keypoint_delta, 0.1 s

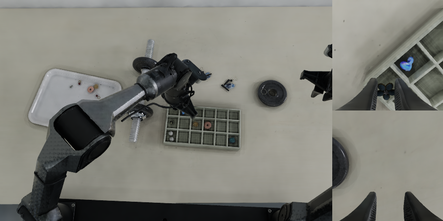R 433 749 336, 1 100 3, 93 0 -36, 26. L 21 795 329, 4 100 5, 64 1 -77, 16. Camera 855, -1 93 36, 100 1 0

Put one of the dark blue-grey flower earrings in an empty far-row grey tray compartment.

R500500500504500498496500501 L503516501491500497498501489
